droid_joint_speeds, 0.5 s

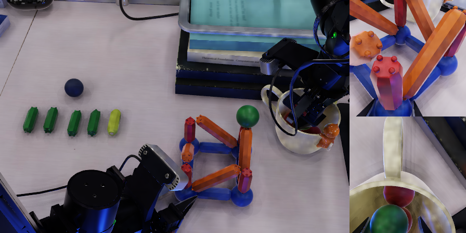R joints 11 124 105 -64 -5 -39, 434 -193 57, 8 10 -99, 78 -62 0, 43. L joints -46 113 28 66 -1 2, 298 -5 20, 65 -66 -37, -71 -70 0, 34. Camera -41 -26 609, 63 6 -77, 10 -100 0

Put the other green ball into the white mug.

[0.09, -0.15, 0.27, -0.32, 0.01, 0.42, 0.45, 0.00, 0.00, 0.00, 0.00, 0.00, 0.00, 1.00]
